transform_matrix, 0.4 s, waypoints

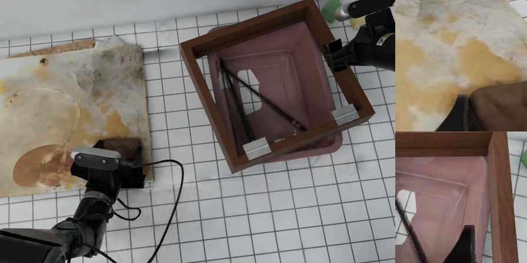R 466 -303 188, 58 12 -81, 20 -98 0, 69. L 385 148 24, 81 -32 -50, -36 -93 1, 76. Camera 96 36 953, 31 -5 -95, -17 -99 0
right matrix: 0.790 0.201 0.579 0.466 0.165 -0.980 0.115 -0.303 0.590 0.004 -0.807 0.188; gripper: 0.069
left matrix: 0.466 -0.360 0.808 0.385 -0.170 -0.933 -0.318 0.148 0.869 0.011 -0.495 0.024; gripper: 0.076

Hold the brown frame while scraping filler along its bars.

right matrix: 0.790 0.201 0.580 0.467 0.166 -0.979 0.115 -0.304 0.591 0.005 -0.807 0.175; gripper: 0.068
left matrix: 0.471 -0.370 0.801 0.386 -0.211 -0.929 -0.304 0.152 0.857 -0.026 -0.515 0.036; gripper: 0.066
